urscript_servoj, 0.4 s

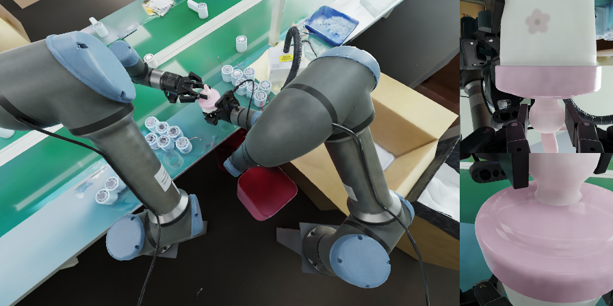R joints -41 -137 -116 48 96 -4, 538 161 60, 50 75 -43, 83 -55 0, 82. L joints -66 -122 -94 -128 35 -14, 533 156 165, -17 -97 -16, 99 -17 0, 39. Camera 67 -17 751, 34 10 -93, 8 -99 -7
servoj([-0.7115, -2.3909, -2.0319, 0.8395, 1.6832, -0.0707]) # right
rq_move(16) # right
servoj([-1.1518, -2.1360, -1.6345, -2.2290, 0.6140, -0.2501]) # left
rq_move(143) # left

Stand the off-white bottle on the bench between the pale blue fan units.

rq_move(132) # right
servoj([-1.1787, -1.9929, -1.7252, -1.8776, 0.6895, -0.5802]) # left
rq_move(108) # left
